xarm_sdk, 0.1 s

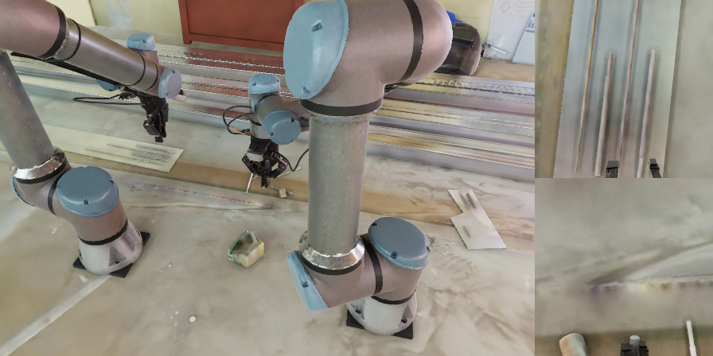R 301 4 43, -1 0 -100, 8 100 0, 6. L 404 371 75, -1 0 -100, 100 4 -1, 24. Camera -533 -204 795, 74 18 -65, 23 -97 0
right.set_servo_cartesian([300.8, 4.3, 43.4, -179.9, -0.4, 175.2])
right.set_gripper_position(61)
left.set_servo_cartesian([404.0, 371.4, 74.6, -179.7, 0.2, 92.1])
left.set_gripper_position(236)

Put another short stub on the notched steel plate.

right.set_servo_cartesian([303.4, 0.7, 43.1, -180.0, -0.4, 174.4])
right.set_gripper_position(1)
left.set_servo_cartesian([404.1, 371.4, 74.7, -179.7, 0.2, 92.0])
left.set_gripper_position(233)
